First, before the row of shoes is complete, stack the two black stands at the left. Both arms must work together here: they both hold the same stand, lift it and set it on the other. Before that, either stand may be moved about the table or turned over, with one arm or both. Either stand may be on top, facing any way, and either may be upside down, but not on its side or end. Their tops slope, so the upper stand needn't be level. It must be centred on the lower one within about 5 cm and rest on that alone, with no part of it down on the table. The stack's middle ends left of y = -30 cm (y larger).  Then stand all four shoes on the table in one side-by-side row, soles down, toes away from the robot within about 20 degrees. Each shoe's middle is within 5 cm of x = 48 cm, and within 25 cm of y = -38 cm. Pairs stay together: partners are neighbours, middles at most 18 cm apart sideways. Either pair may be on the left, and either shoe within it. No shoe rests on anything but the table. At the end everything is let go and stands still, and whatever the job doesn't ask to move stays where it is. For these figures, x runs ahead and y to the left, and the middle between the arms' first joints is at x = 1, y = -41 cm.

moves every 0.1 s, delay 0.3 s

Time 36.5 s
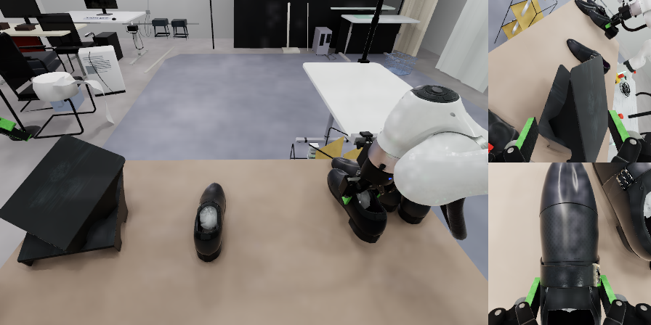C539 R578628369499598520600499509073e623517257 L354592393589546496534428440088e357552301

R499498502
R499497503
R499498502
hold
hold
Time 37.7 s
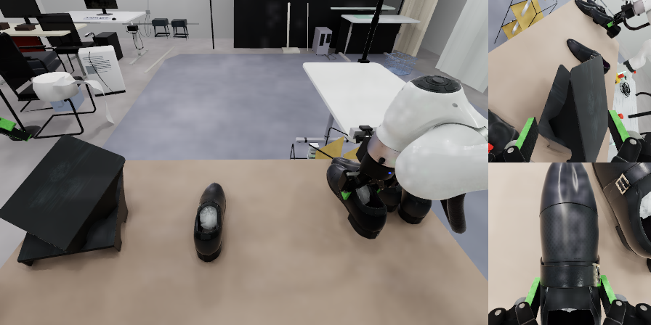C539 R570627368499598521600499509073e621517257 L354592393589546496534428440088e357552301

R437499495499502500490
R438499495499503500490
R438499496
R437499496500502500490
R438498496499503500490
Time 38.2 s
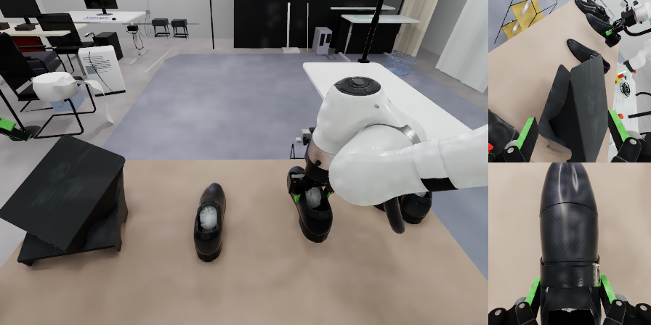C539 R536627366500598521600499505073e603517265 L354592393589546496534428440088e357552301

R443503497
R447507497499502500490
R466514499
R481517499
R495522501
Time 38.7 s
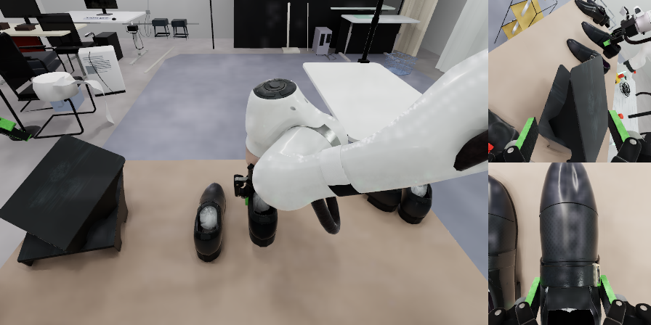C539 R505629364501598520600499501073e585520271 L354592393589546496534428440088e357552301

R498525500
R500521500
R500513500
R500503500
hold
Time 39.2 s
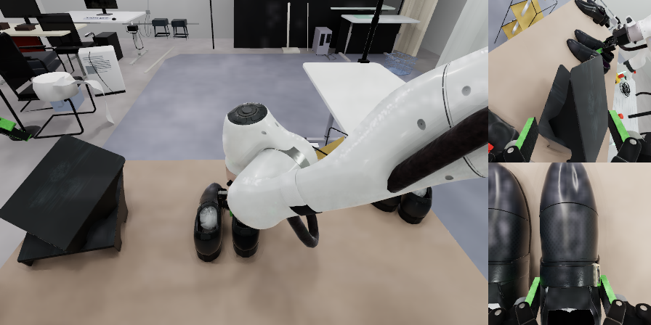C539 R500640363501598520600499501073e576524274 L354592393589546496534428440088e357552301

hold
hold
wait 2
R500499500500500500514
R501500500500500500514
R501486497500500500514
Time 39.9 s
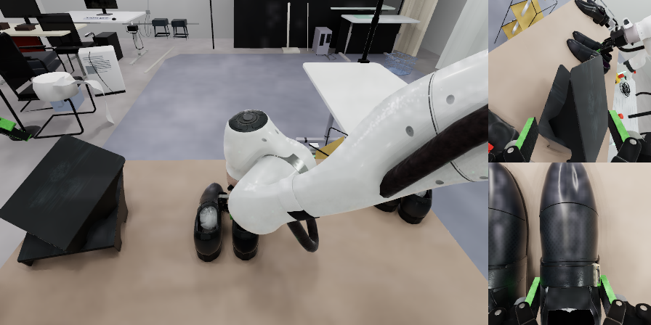C539 R500641363501598520600499501073e575524274 L354592393589546496534428440088e357552301

R501473494500500500508
R503458490
R504454490
R512464495500499499500
R520475501500498499500
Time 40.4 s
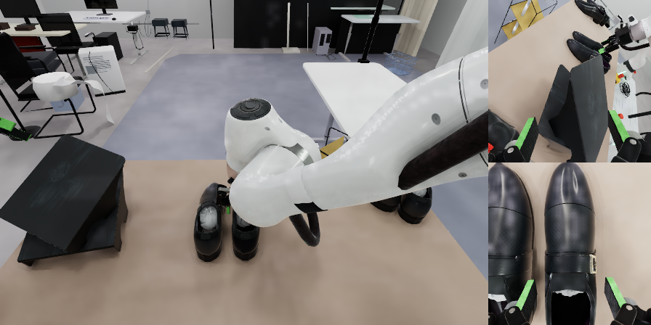C539 R500630361499598520600500501087e580522272 L354592393589546496534428440088e357552301

R535491510500496499500
R544497515500494499500
R554502518500493500500
R556503520501493500500
R557503520500493500500
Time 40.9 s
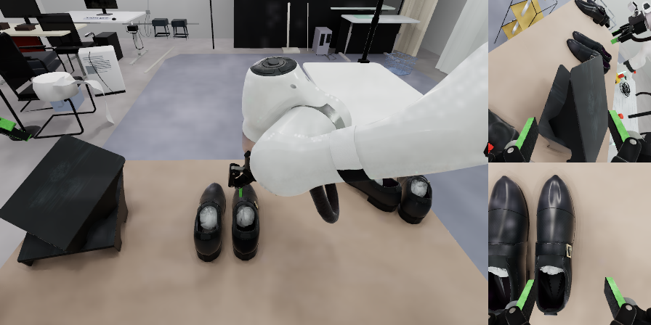C539 R513618364500598520600499507087e592518268 L354592393589546496534428440088e357552301

R555503520500493500500
R555503520500492500500
R555504520500492501500
R555503520500493501500
R556502521500493500500
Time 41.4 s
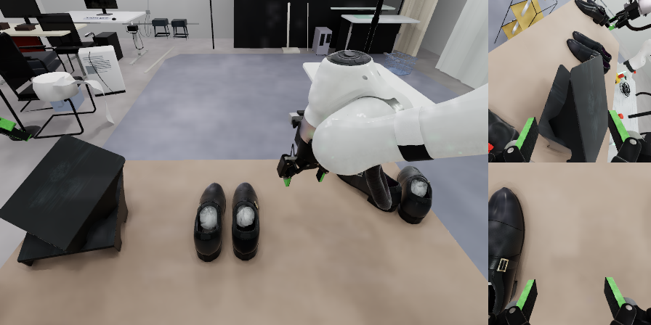C539 R544618375497598520598499520087e604516265 L354592393589546496534428440088e357552301

R555503520500493500500
R554503520500492501500
R555504521500493500500
R555505522500494500500
R552508522500496500500
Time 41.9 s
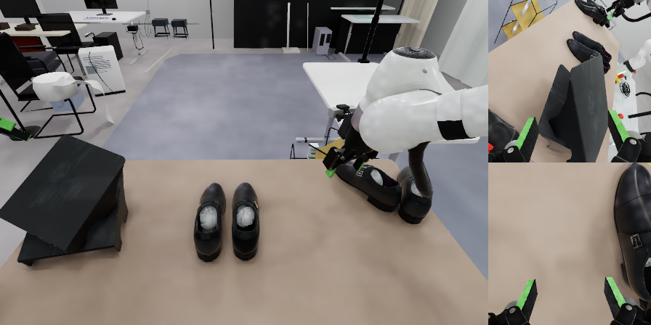C539 R574619386493598519594500534087e610516265 L354592393589546496534428440088e357552301

R551508521500497500500
R539507517
R526506512
R510504506
R504503502
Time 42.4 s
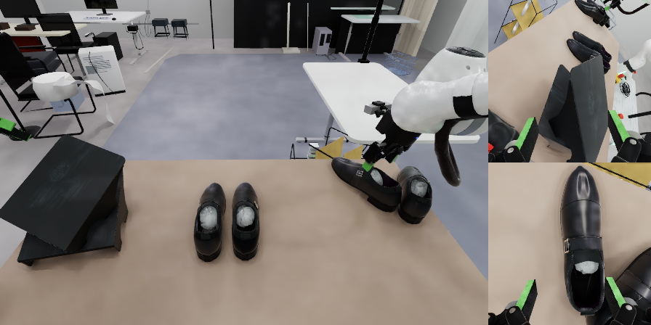C539 R601622396492598520592500540087e609517270 L354592393589546496534428440088e357552301

hold
hold
hold
hold
hold
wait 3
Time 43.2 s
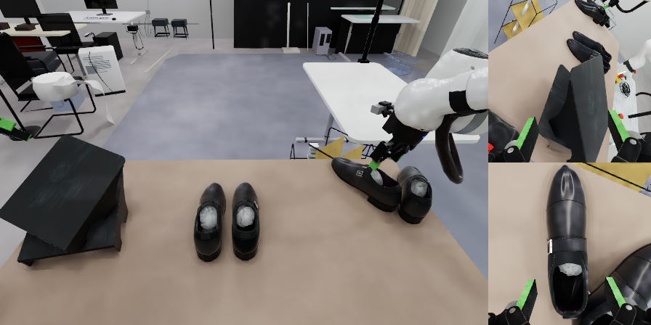C539 R604623397492598519592500540087e606518274 L354592393589546496534428440088e357552301

R497513502
R494526505499501500500
R493536508
R495535509
R498528507
R499524506
R499513504
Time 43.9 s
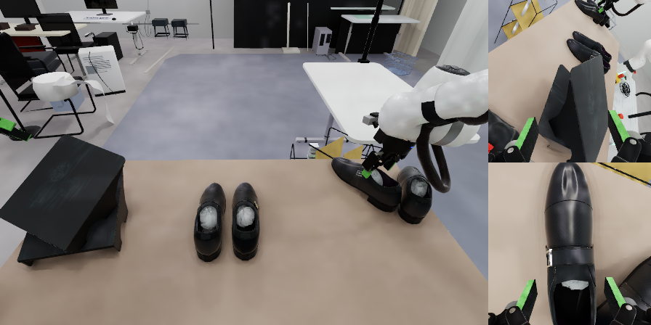C539 R601636399493598518592500539087e599520280 L354592393589546496534428440088e357552301

R499503502
R501497500
R501498499
hold
hold
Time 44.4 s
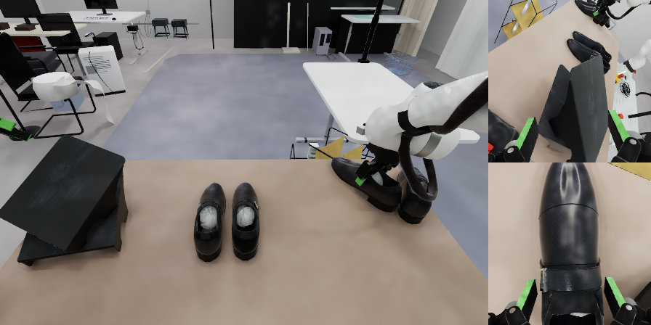C539 R601642401492598519592500539087e594523285 L354592393589546496534428440088e357552301

R501500499500500500460
R500499499500500500460
R500499500500500500460
R500499500500500500460
R500483501500501500460
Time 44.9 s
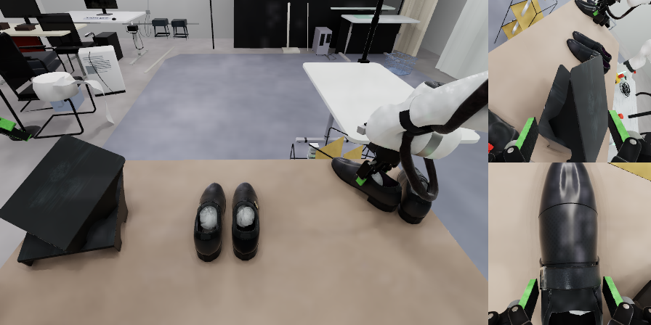C539 R601642401492598518592500539074e595522284 L354592393589546496534428440088e357552301

R500467501500501500460
R500458500
R500463498
R500483499
R498495500
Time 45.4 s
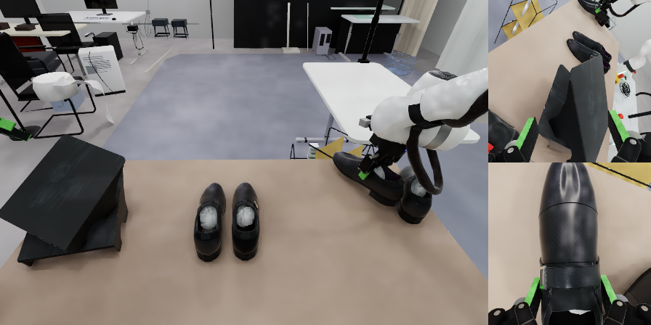C539 R601631401492598519592501539074e598521281 L354592393589546496534428440088e357552301

R500502501
hold
R500499502
R500500500
hold
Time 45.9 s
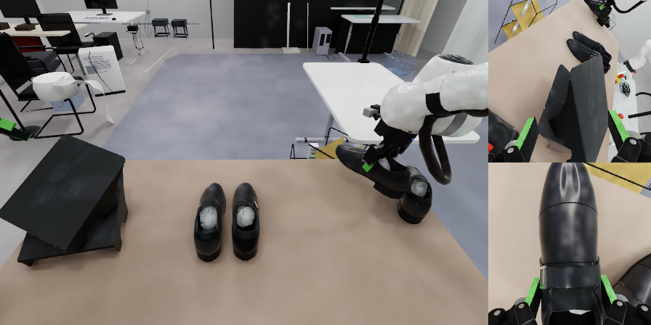C539 R601627401492598518592500539074e601519277 L354592393589546496534428440088e357552301

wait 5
R483499492500502500490
R467499484500504500490
R451499476501506499490
R450499474501508499490
R448500473501508499490
R446499473500508500490
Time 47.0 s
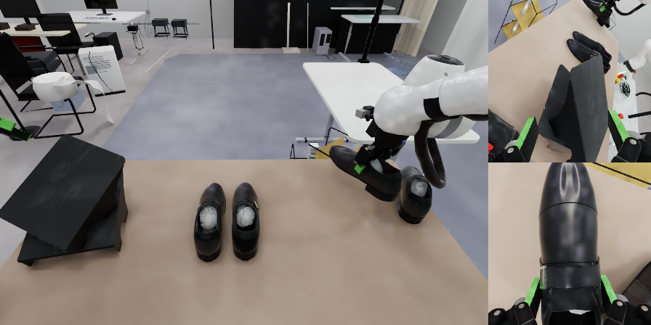C539 R589627395493598518594501534074e603518274 L354592393589546496534428440088e357552301

R447499474501508500490
R448498474501508500490
R447498474501508499490
R448499474500508499490
R449500475500508499490
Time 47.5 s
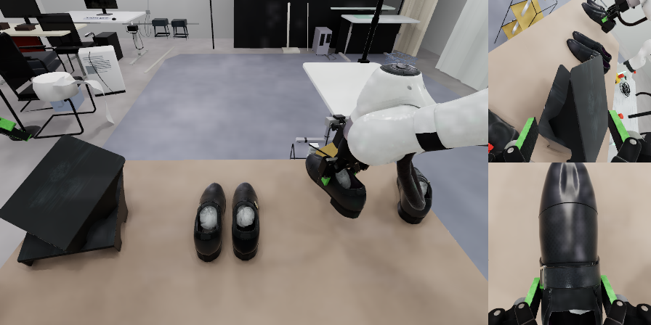C539 R560627381496598519598501520074e605517268 L354592393589546496534428440088e357552301

R449500476501508500490
R454505479501508500490
R459509481500507499490
R476516490500504499490
R487518496
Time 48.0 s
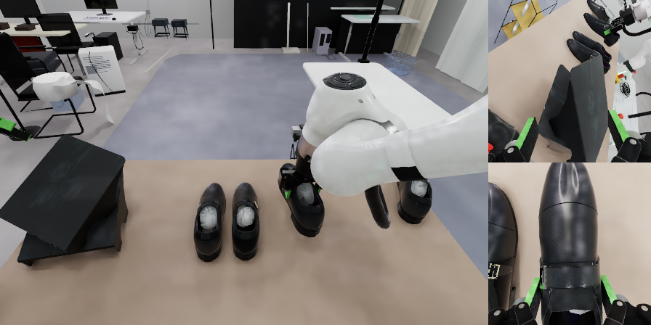C539 R532627367498598520600501505074e599517267 L354592393589546496534428440088e357552301

R498522500
R499524500
R499520500
R499513501
R500504501
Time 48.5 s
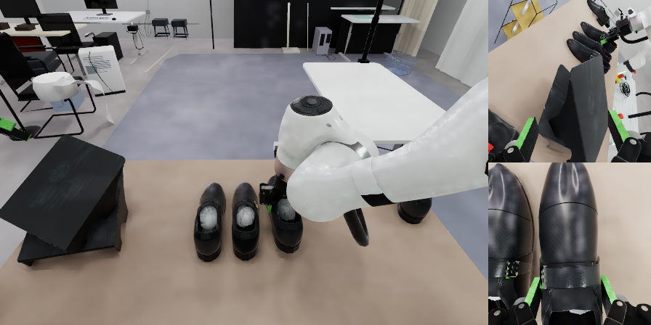C539 R525638364500598519600500502074e593518270 L354592393589546496534428440088e357552301

hold
hold
hold
hold
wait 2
R499500500500500500514
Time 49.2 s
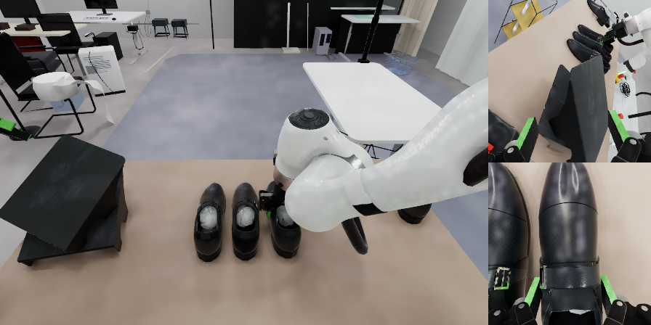C539 R525641364500598520600500502074e590519271 L354592393589546496534428440088e357552301

R500500500500500500513
R500486497500500500513
R501473494500501500507
R503457490
R505453489
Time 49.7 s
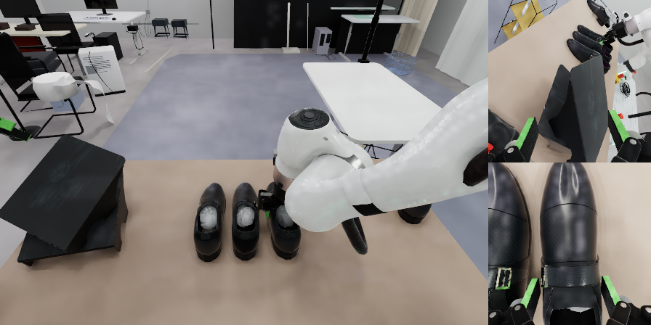C539 R525640364499598520600501502087e592518270 L354592393589546496534428440088e357552301

R513463493500502499500
R521474498500503499500
R536490505500505499500
R545496508500507499500
R555501511500508499500
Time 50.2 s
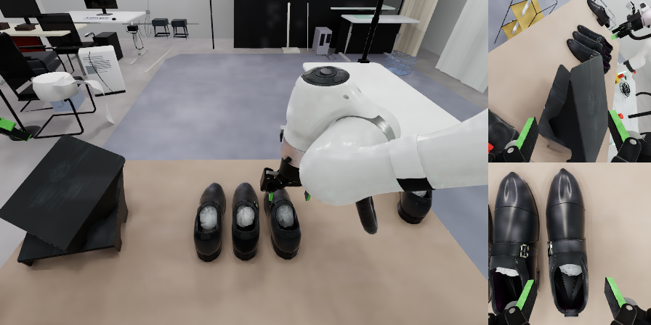C539 R529619361499598520600501499087e604516262 L354592393589546496534428440088e357552301

R557502512500508500500
R559503512500508500500
R559503513500508500500
R557503512500508499500
R557503513500509499500
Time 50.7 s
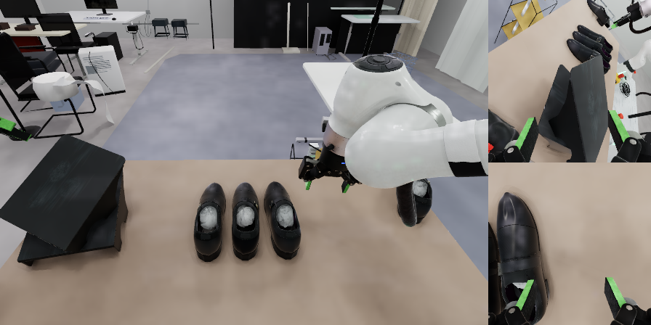C539 R557618367503598520599500484087e613516257 L354592393589546496534428440088e357552301

R557502513501509500500
R558502513501508500500
R557503513500508500500
R556504513500508499500
R557504515500507499500
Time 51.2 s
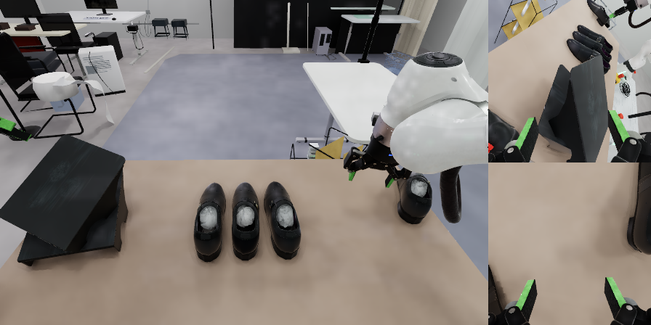C539 R589619375506598520594500467087e617516254 L354592393589546496534428440088e357552301

R558506515500506500500
R555507514500505500500
R551508514500504500500
R538508511
R528506508
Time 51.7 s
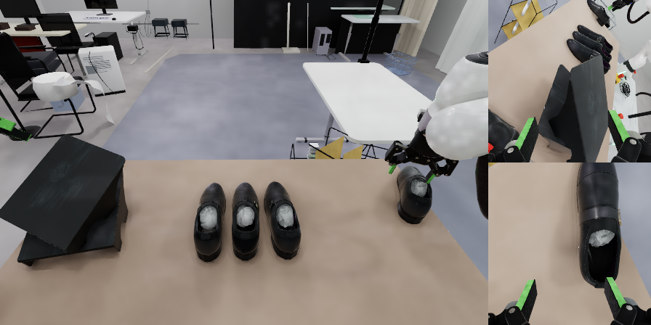C539 R620621382509598519589500455087e617516257 L354592393589546496534428440088e357552301

R511504504
R503502501
hold
hold
hold
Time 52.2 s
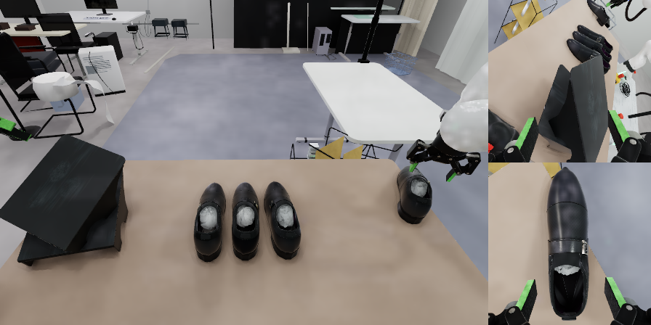C539 R632623385510598519589500454087e616516262 L354592393589546496534428440088e357552301

hold
R501514502
R502526505
R503534508499499500500
R503532508
R503528508
R503527507
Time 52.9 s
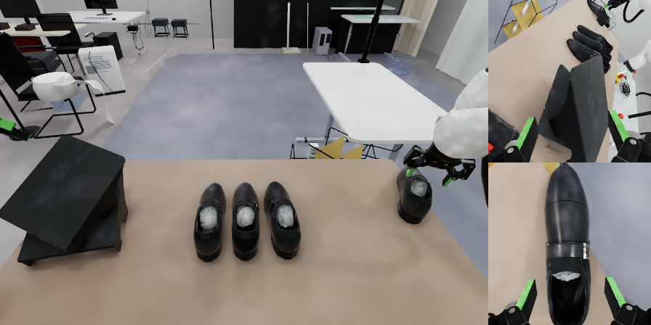C539 R633632386510598518589499454087e612517267 L354592393589546496534428440088e357552301

R501516504
R500505502
R500497500
hold
hold
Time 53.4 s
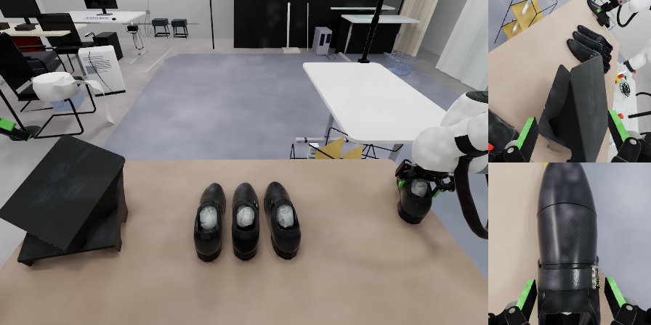C539 R634642389510598518589500454087e606519278 L354592393589546496534428440088e357552301

hold
R500500500500500500460
R500499500500500500460
R500499500500500500460
R500500499500500500460
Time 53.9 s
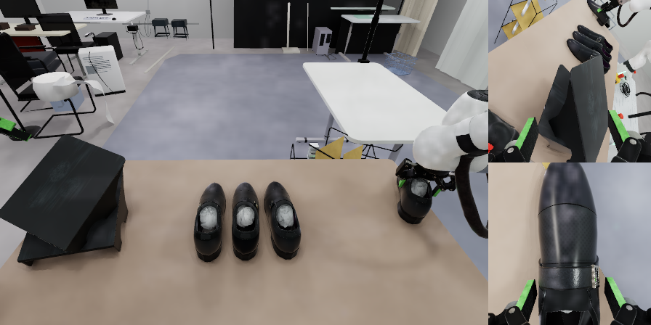C539 R634642389510598518589500454084e606519277 L354592393589546496534428440088e357552301

R501484500500500500460
R501468500500500500460
R500457500500500500460
R500462499
R499483500
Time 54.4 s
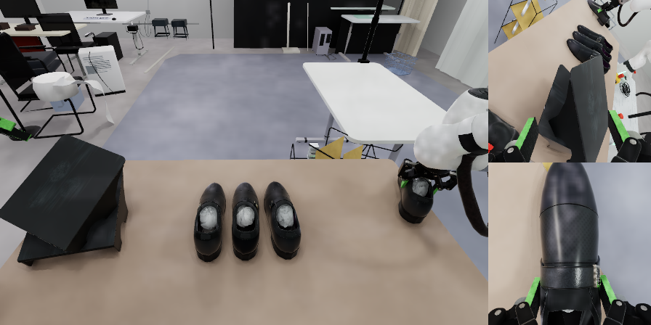C539 R634636389509598518589500454073e608518275 L354592393589546496534428440088e357552301

R498495502
R499501502
R500499503
R500498502
R499499502
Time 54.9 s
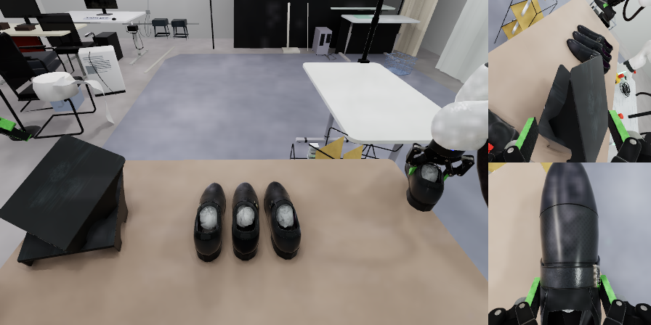C539 R634627388510598517589499454073e612517268 L354592393589546496534428440088e357552301

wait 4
R482500495500497500490
R464500490500494500490
R446499483500492500490
R445498480500491500490
R443499480500491500490
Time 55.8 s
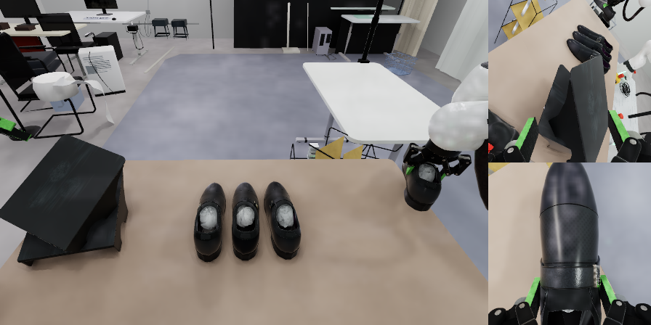C539 R626627387509598518591499458073e613517266 L354592393589546496534428440088e357552301

R442499480500491500490
R442500481500491500490
R443499481500491500490
R444499481500491500490
R442498481500491500490
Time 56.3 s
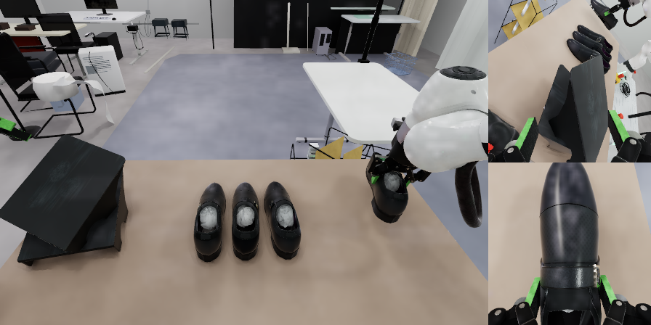C539 R595627378505598519597500475073e614516258 L354592393589546496534428440088e357552301

R443499481500491500490
R444500481500491500490
R450506483500492500490
R454510486500493500490
R471516492500496500490
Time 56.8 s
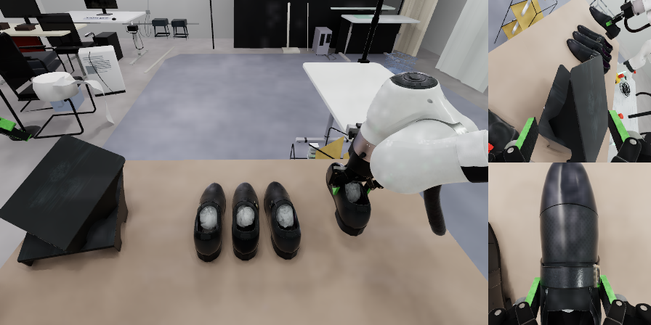C539 R565626368502598521600500493073e611516257 L354592393589546496534428440088e357552301

R485519496500498500490
R498523500
R499525500
R500520500
R500513500
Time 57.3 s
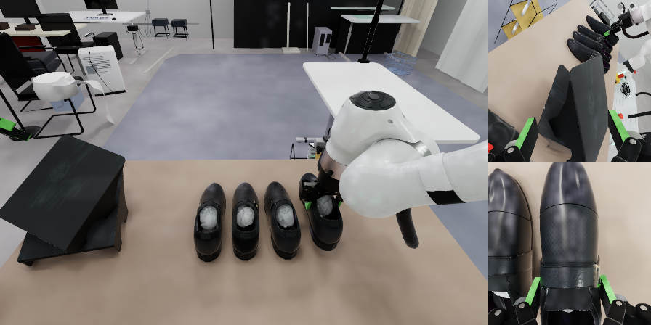C539 R551635364500598520600500500073e606516261 L354592393589546496534428440088e357552301

R500504500
hold
hold
hold
R500500499500500500514
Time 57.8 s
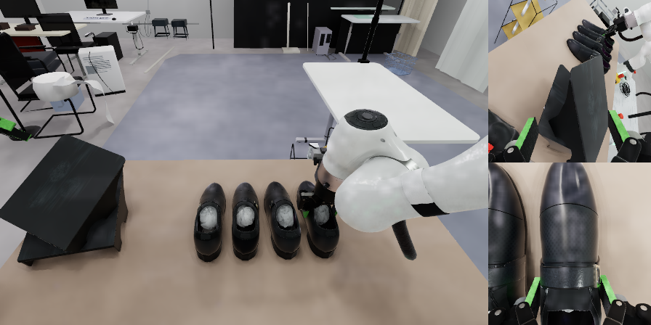C539 R551641364500598521600500500073e602516265 L354592393589546496534428440088e357552301

R500500499500500500514
R500485496500500500514
R500471493500500500508
R502454488
R502448487
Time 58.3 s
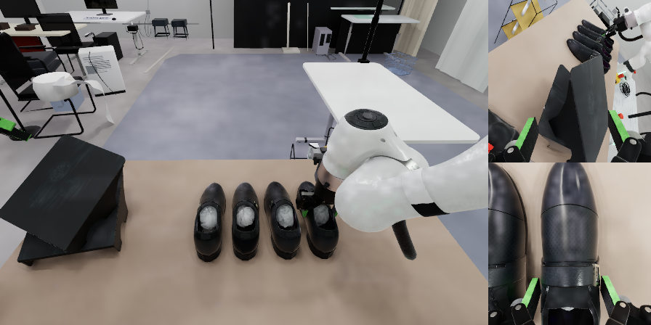C539 R551640364500598521600500500087e605516262 L354592393589546496534428440088e357552301

R502447487
R502448487
R502459489
R501468491
R501487496
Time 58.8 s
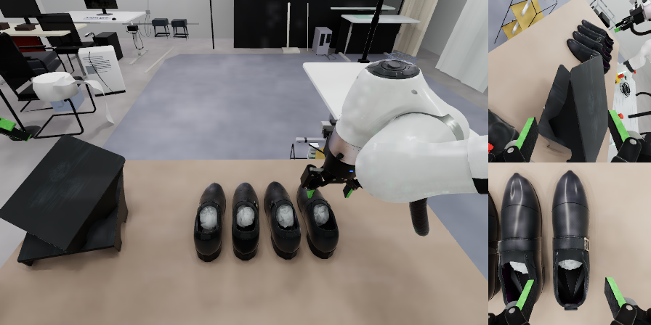C539 R551612359500598521600500500087e615516250 L354592393589546496534428440088e357552301

R501498499
R501504500
hold
hold
hold
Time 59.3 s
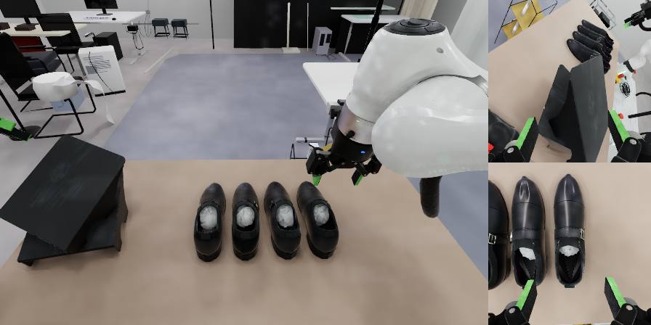C539 R551604357500598521600500500087e618516246 L354592393589546496534428440088e357552301

hold
hold
hold
hold
hold
hold
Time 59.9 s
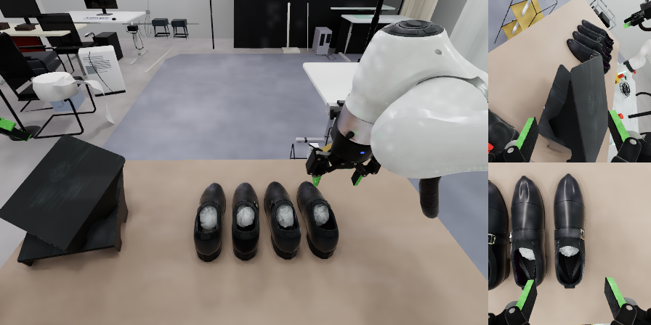C539 R551604357500598521600500500087e618516246 L354592393589546496534428440088e357552301

hold
hold
hold
hold
